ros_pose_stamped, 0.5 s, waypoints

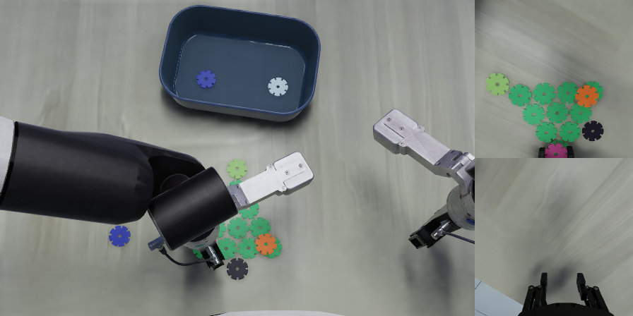R 274 -268 78, 0 0 -100, 64 -77 0, 42. L 261 55 28, 0 0 -100, -87 -49 0, 31. Camera 149 2 858, 28 0 -96, -1 -100 -1
right_pose: {position: {x: 0.2739, y: -0.2680, z: 0.0776}, orientation: {x: -0.941, y: -0.339, z: 0.000, w: 0.001}}
right_gripper: {position: 0.0425}
left_pose: {position: {x: 0.2614, y: 0.0551, z: 0.0285}, orientation: {x: 0.864, y: -0.504, z: 0.002, w: 0.000}}
left_gripper: {position: 0.0312}

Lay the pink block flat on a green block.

right_pose: {position: {x: 0.2739, y: -0.2681, z: 0.0775}, orientation: {x: -0.941, y: -0.339, z: 0.000, w: 0.001}}
right_gripper: {position: 0.0426}
left_pose: {position: {x: 0.2585, y: 0.0496, z: 0.0155}, orientation: {x: 0.864, y: -0.504, z: 0.003, w: 0.000}}
left_gripper: {position: 0.0244}
